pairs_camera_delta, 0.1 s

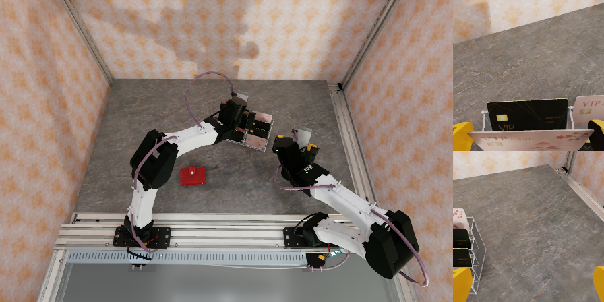R 250 -30 893, 30 -52 80, 94 28 -18, 93. L 53 -163 1001, 28 -45 85, 94 32 -14, 84. Camera 938, 0 -49 -87

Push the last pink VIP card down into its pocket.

R: position x=+0 y=+0 z=+0 rotation rx=+0.0 ry=+0.0 rz=-0.1 grip=+1 | L: position x=-3 y=+1 z=+5 rotation rx=+0.0 ry=+0.6 rz=-1.4 grip=-2
